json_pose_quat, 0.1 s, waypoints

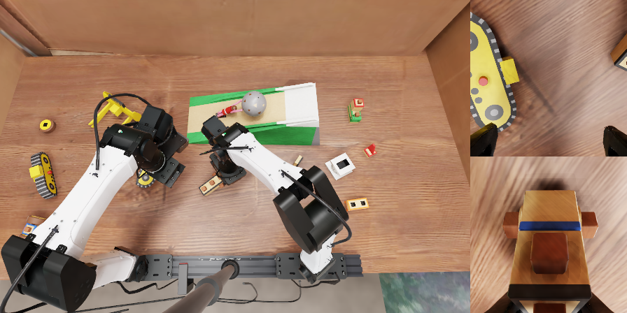R 266 1 54, -11 17 -98, -85 -53 0, 31. L 259 159 140, 6 -4 -100, -54 -84 0, 71. Camera 53 -33 850, 33 0 -95, -1 -100 0
{"right": {"position": [0.266, 0.001, 0.054], "rotation": [0.049, -0.871, 0.481, 0.091], "gripper": 0.031}, "left": {"position": [0.259, 0.159, 0.140], "rotation": [0.011, 0.958, -0.283, 0.033], "gripper": 0.071}}

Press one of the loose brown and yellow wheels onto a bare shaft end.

{"right": {"rotation": [0.049, -0.872, 0.478, 0.091], "gripper": 0.000}, "left": {"position": [0.299, 0.188, 0.140], "rotation": [0.005, 0.973, -0.229, 0.033]}}
